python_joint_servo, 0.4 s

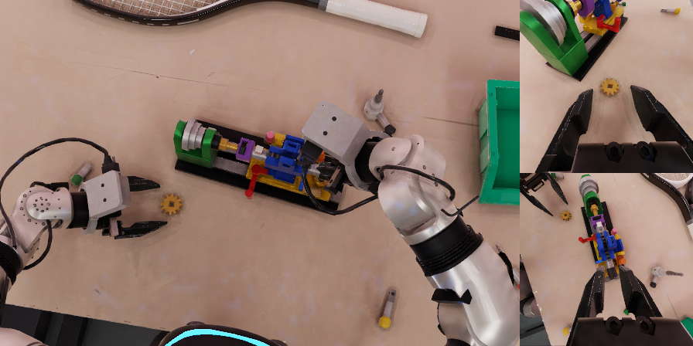R joints -81 -48 50 6 34 63 55, 342 -49 137, 19 51 -84, 95 -32 2, 20. L joints -25 73 -52 18 -53 -23 -49, 258 173 28, 36 -80 -48, -91 -41 0, 53. Camera 81 -19 936, 27 6 -96, 22 -98 0
right.servo_j([-1.406, -0.843, 0.867, 0.107, 0.585, 1.102, 0.958])
right.gripper.move(0.020)
left.servo_j([-0.443, 1.272, -0.914, 0.317, -0.932, -0.397, -0.852])
left.gripper.move(0.053)

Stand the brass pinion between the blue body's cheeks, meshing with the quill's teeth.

left.servo_j([-0.475, 1.204, -0.930, 0.368, -0.891, -0.388, -0.843])
left.gripper.move(0.054)
